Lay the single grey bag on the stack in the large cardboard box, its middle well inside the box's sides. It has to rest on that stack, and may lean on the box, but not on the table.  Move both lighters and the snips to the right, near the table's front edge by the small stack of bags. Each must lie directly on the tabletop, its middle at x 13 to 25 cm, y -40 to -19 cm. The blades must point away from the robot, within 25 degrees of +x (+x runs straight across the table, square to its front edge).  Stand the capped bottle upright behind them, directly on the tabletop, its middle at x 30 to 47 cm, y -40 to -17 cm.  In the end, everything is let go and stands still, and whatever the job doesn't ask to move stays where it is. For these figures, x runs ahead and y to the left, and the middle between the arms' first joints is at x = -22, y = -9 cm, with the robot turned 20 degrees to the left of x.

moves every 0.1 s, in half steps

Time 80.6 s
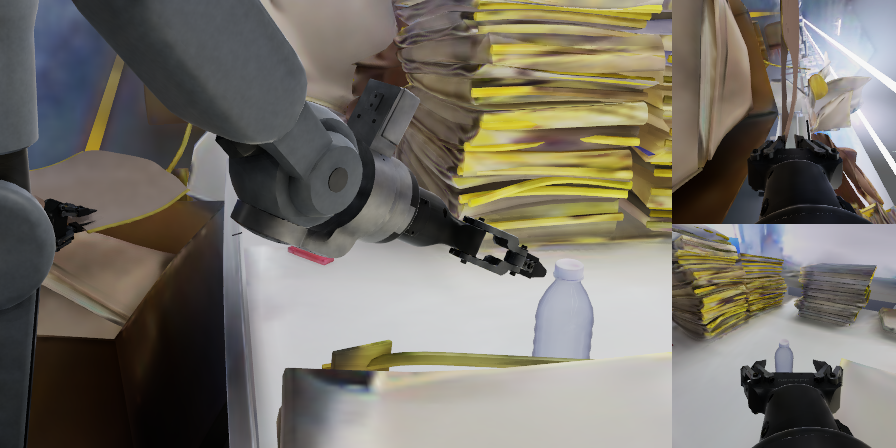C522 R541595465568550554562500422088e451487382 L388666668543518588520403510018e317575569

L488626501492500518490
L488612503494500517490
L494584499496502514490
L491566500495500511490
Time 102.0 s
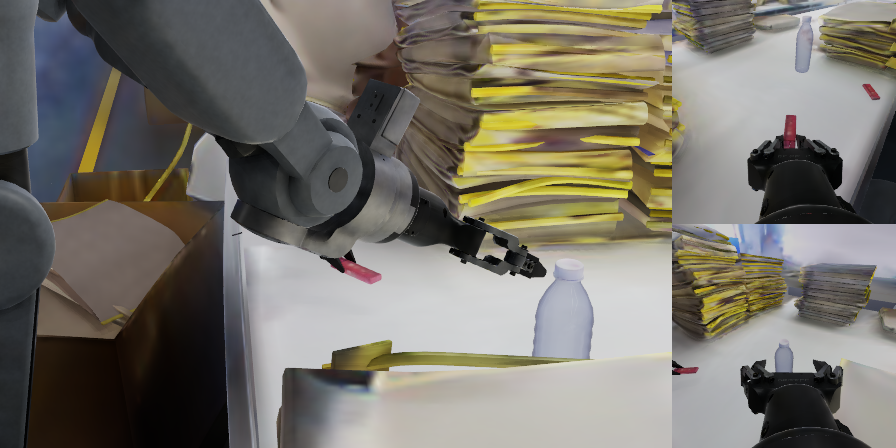C522 R541595465568550554562500422088e451487382 L504638550557566451435501424024e389553631

L506492355498500499490
L503494356497498501490
L501494355
L504496359498498499490
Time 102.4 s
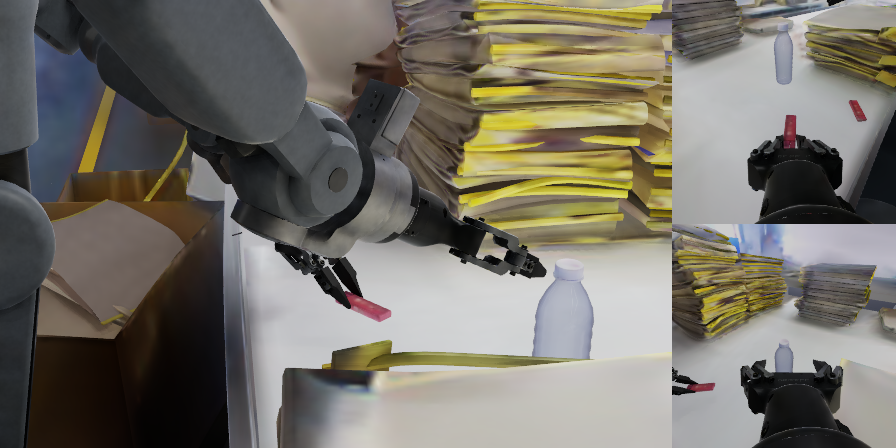C522 R541595465568550554562500422088e451487382 L505638522558566452436501423024e398564619

L505498361e542556418
L501500359
L507500366499498502490
L509500367
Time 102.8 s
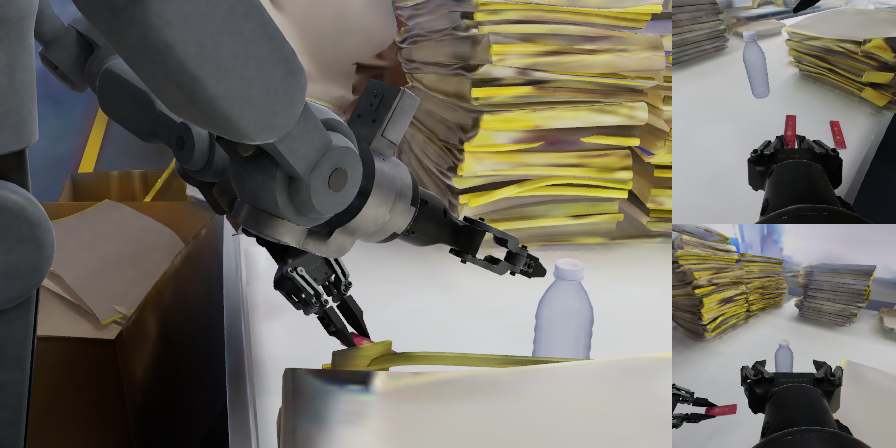C522 R541595465568550554562500422088e451487382 L507637494559566453437501422024e407573601

L504514378497498501490
L504530396e543512421
L501548436e539500450
L505550465
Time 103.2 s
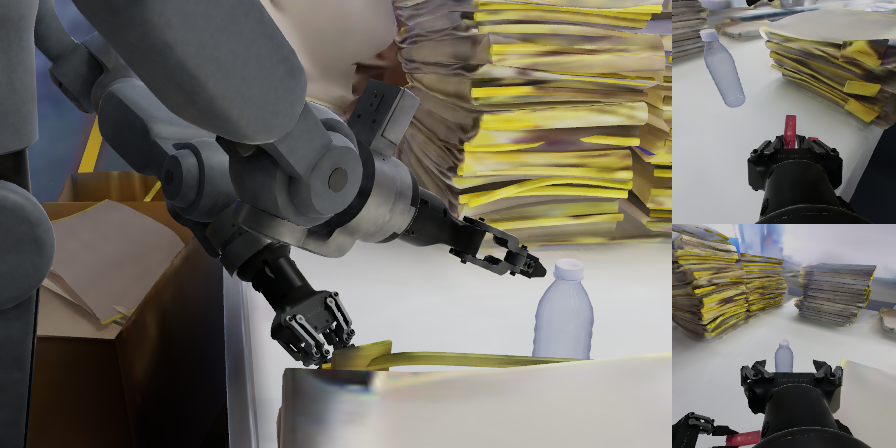C522 R541595465568550554562500422088e451487382 L507641475559565452437499422024e414577587

L504548491
L500536491
L500524496
L501516494e517490497
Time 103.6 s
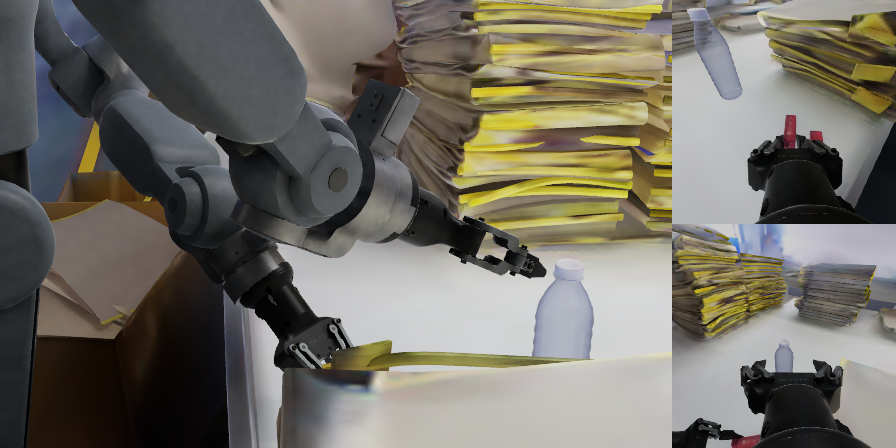C522 R541595465568550554562500422088e451487382 L508649474559566453438500422024e414578584

L500508496e518490499
hold
hold
hold
L498500499500498500524
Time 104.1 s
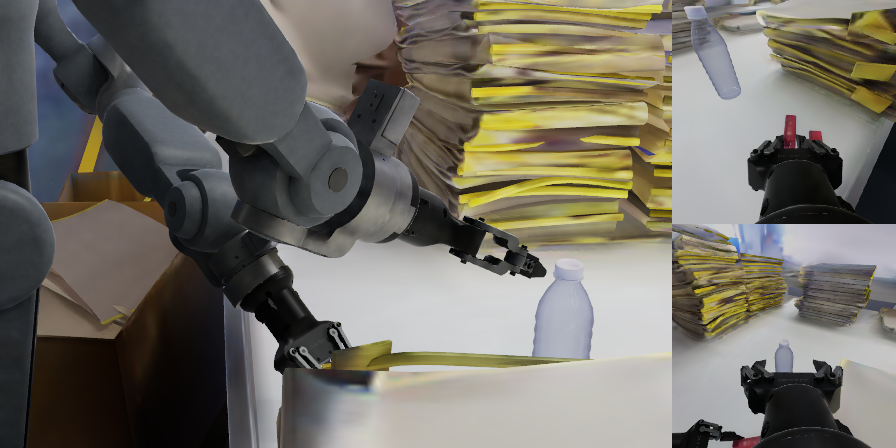C522 R541595465568550554562500422088e451487382 L508650473559565453438500422024e416576584

L498500499500498500524
L497500497500500500520
L499498497500500500506
hold
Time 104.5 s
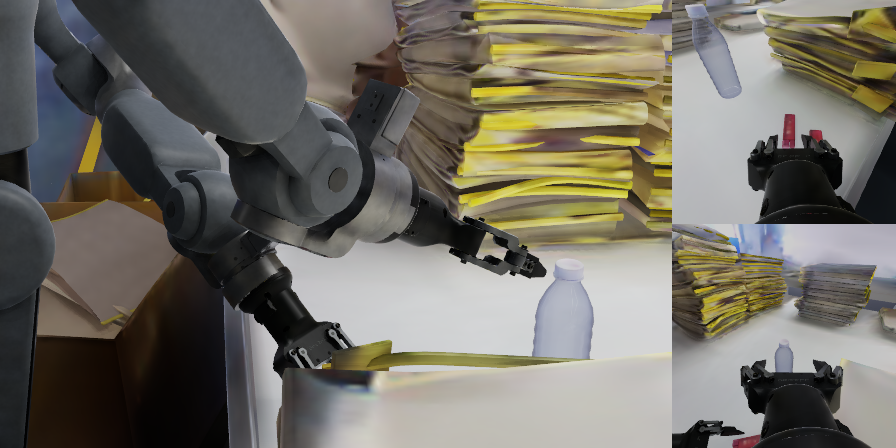C522 R541595465568550554562500422088e451487382 L507650473559566453438500421045e416576584

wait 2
L493478506
L486456511
L479432536
L475420559500500500500
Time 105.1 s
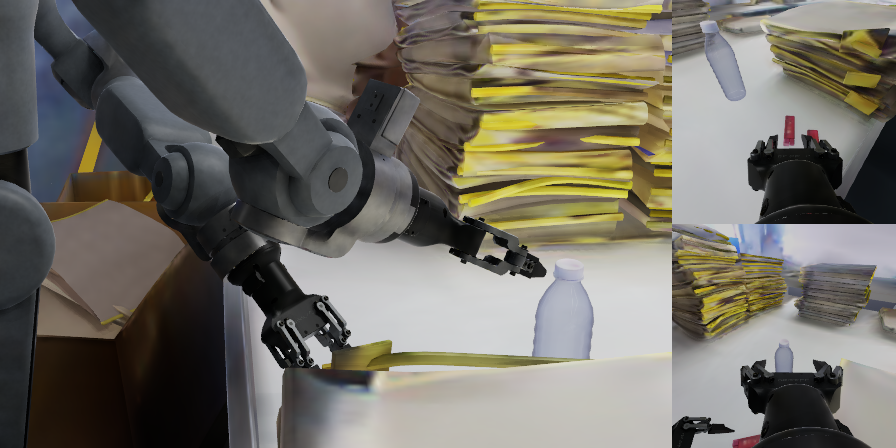C522 R541595465568550554562500422088e451487382 L503642479559567454439500421045e413575592

L476442595501500503500e485456599
L476464613501500503500e481444608
L478486633505498503500
L472490626503498503500
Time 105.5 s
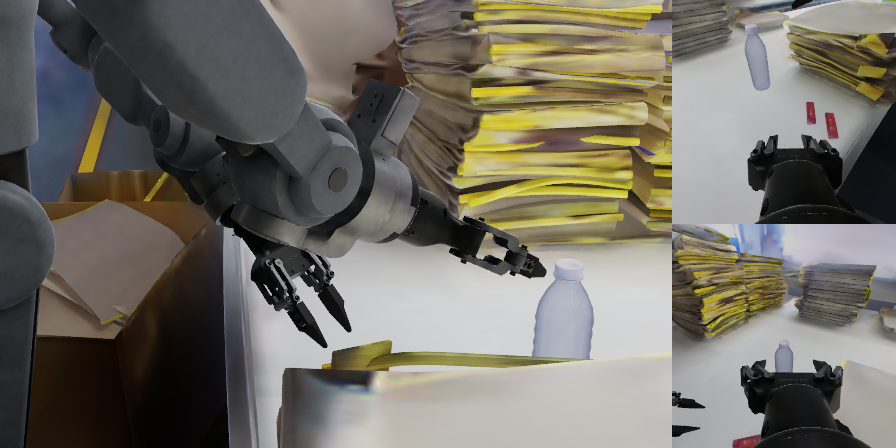C522 R541595465568550554562500422088e451487382 L498637504557569456439500420045e407565612

L475490625502500505500
L480488629503498503500e456432585
L483486631504498502500e452428579
L478492629505500504500
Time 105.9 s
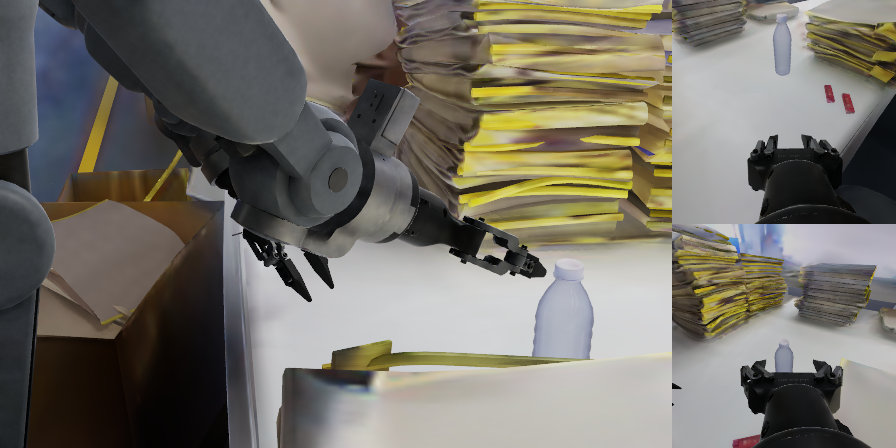C522 R541595465568550554562500422088e451487382 L494635527556572458440500420045e398554628

L479494631505498504500
L481492632505498504500
L478496633505498504500
L481494632503498503500
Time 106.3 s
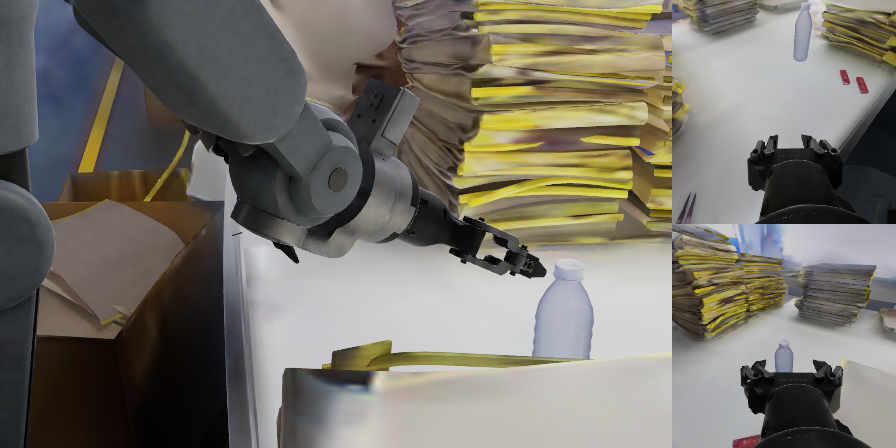C522 R541595465568550554562500422088e451487382 L489634554553575460441499420045e386541638

L479496636505496504500
L481496641506496505500
L480496638505498504500
L483498642505496504500
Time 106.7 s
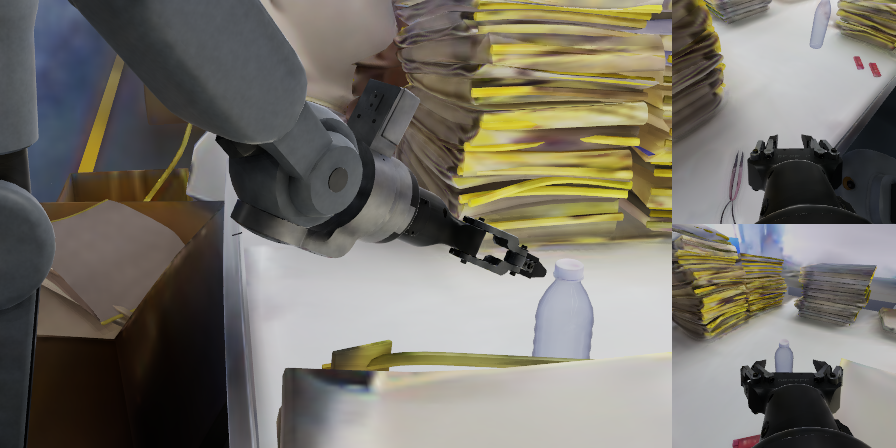C522 R541595465568550554562500422088e451487382 L484633584550578463442499419045e373530644

L481500641506496505500
L481498641506496505500
L481498630505496504500e464488501
L483498622505496503500e470496499
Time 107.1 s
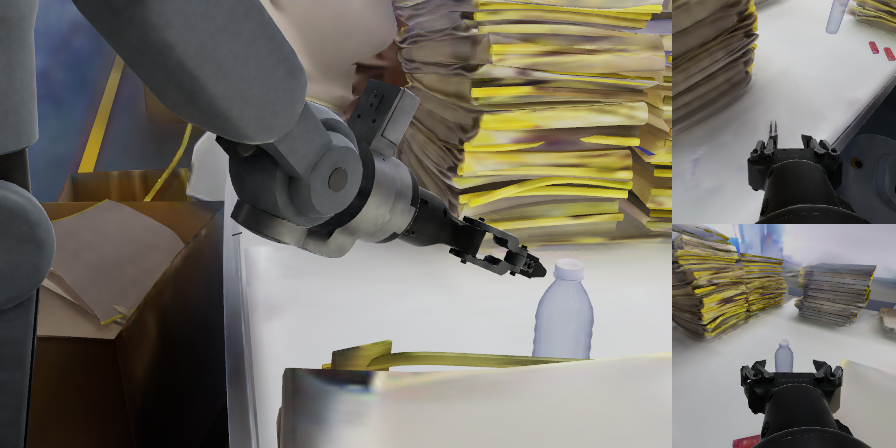C522 R541595465568550554562500422088e451487382 L480633607548581466443499418045e366525645

L489498590
L493498567
L497498534
L501498518
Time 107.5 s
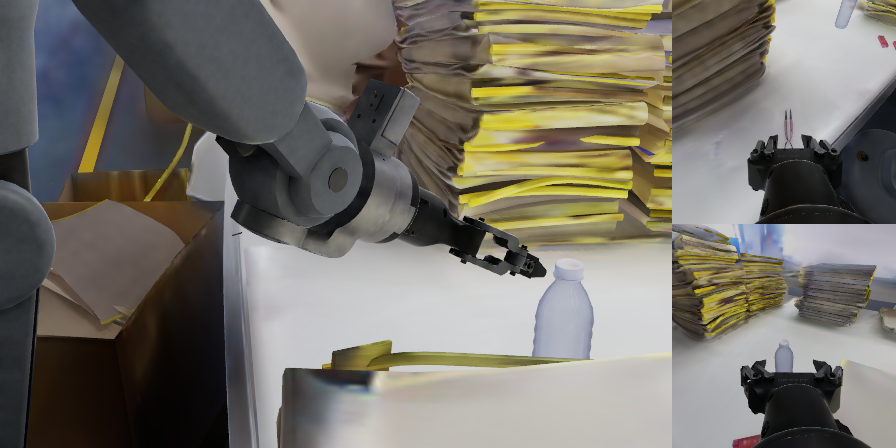C522 R541595465568550554562500422088e451487382 L478633621548582468444500417045e364524645

L503498503
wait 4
L510516493
L520534485
L526556477
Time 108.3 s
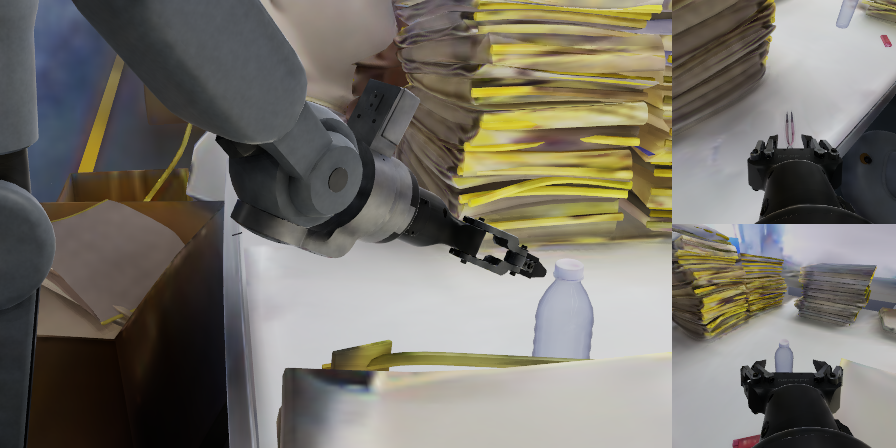C522 R541595465568550554562500422088e451487382 L482636619549581468444501417045e367527645

L528570478
L522564481
L517550488
L511536494
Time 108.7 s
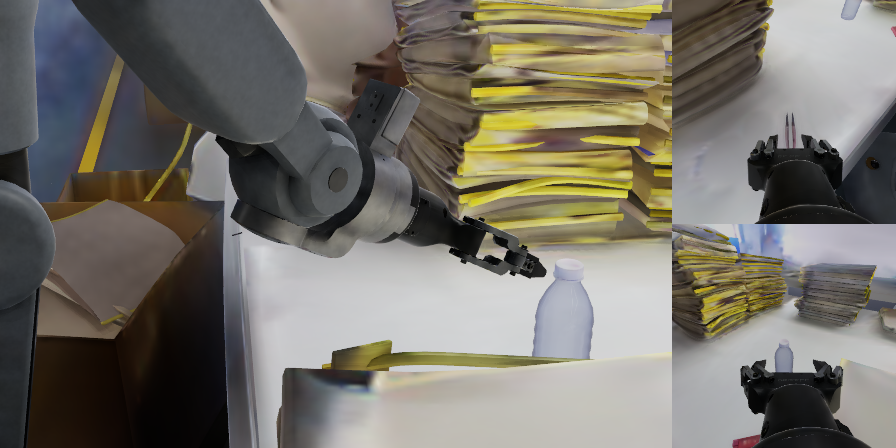C522 R541595465568550554562500422088e451487382 L487646615548581467444501417045e375533643

L506528492
L503522495
L502518496
L499512497
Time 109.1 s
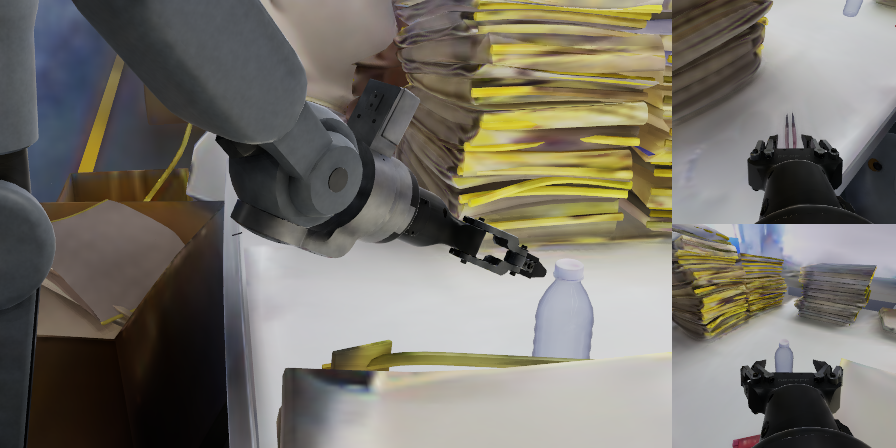C522 R541595465568550554562500422088e451487382 L488650614548581468444501417045e378535642

L496508500
L496506500
L496504500
L496504498
L496504498
L496504498
hold
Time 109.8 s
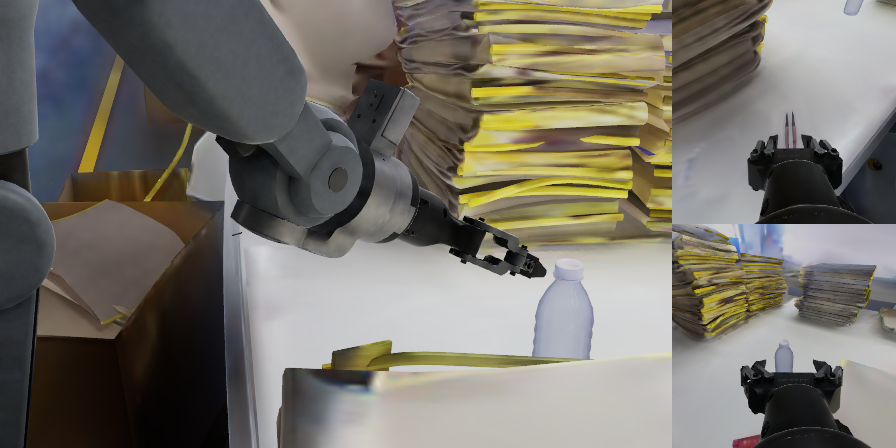C522 R541595465568550554562500422088e451487382 L488651614548581468444500417045e378536642

hold
hold
hold
L500500500499500502460
L500500500499500502460
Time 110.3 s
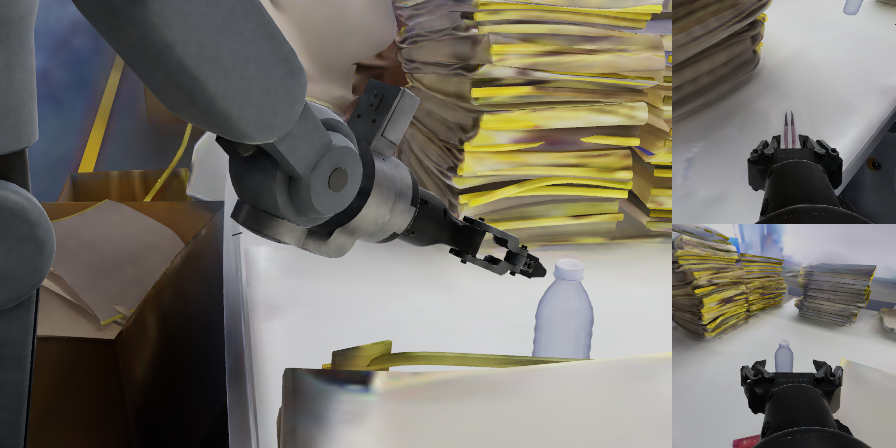C522 R541595465568550554562500422088e451487382 L488651613548582467444500417029e378536642

L501500503502500501466
L501498503502500501479
L500498500500500500479
L500500500500500500479
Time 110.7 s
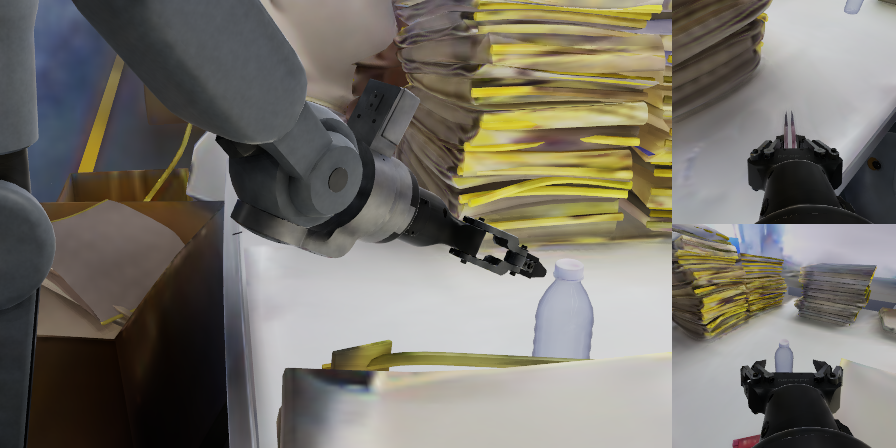C522 R541595465568550554562500422088e451487382 L488651614548582468444500417022e378535642

L500478496
L499456493
L505432465498498499490
L509422438496494500490
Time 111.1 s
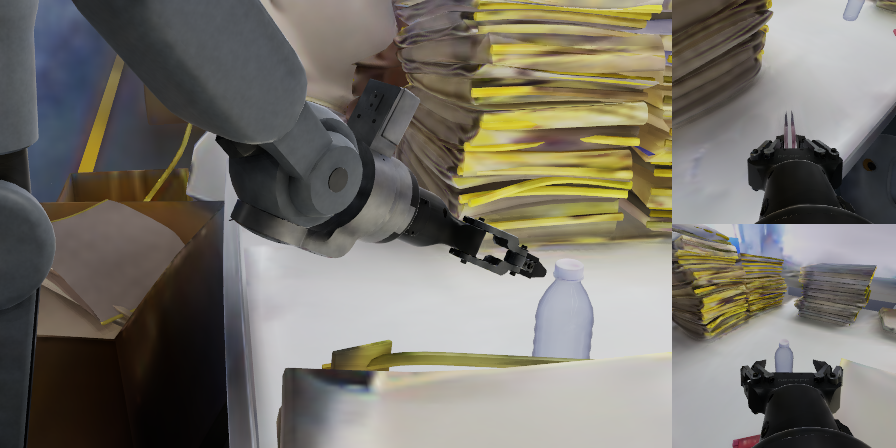C522 R541595465568550554562500422088e451487382 L487642610547583469446499416022e376533643

L517446393491492500490
L522474371491488500490
L517494358490488502490
L517494360490488502490
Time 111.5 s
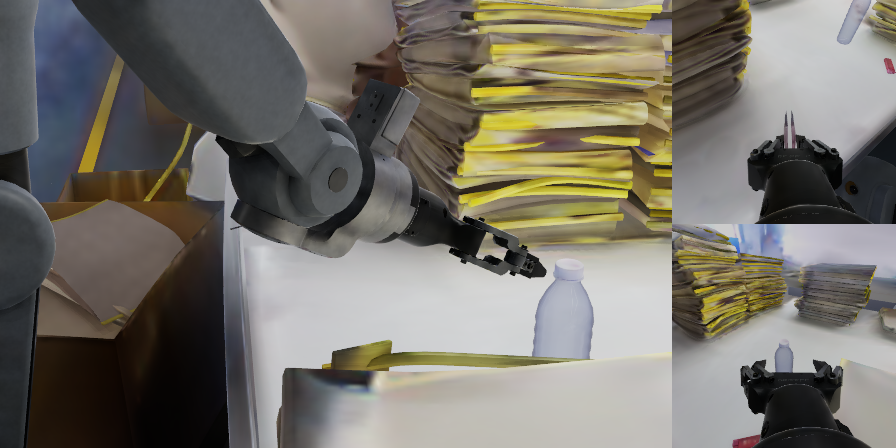C522 R541595465568550554562500422088e451487382 L491638590549581469454494412022e377536642

L519494363490488502490
L519494363488488503490
L518494367490486502490
L519496370490486502490
